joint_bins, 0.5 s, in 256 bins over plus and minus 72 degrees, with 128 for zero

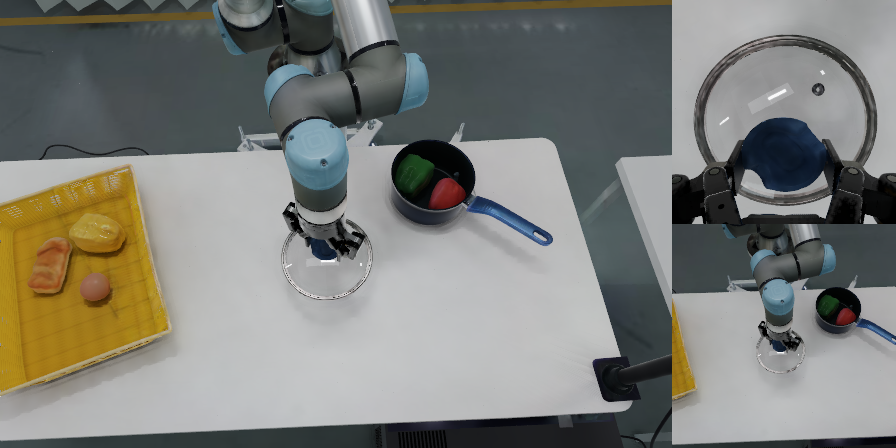R joints 135 -107 -100 -64 90 226, 499 312 127, 0 0 -100, 0 100 0, 62. Camera 781 494 895, -39 -22 -90, -46 89 -1

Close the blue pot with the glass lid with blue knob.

152 145 114 125 128 152 63
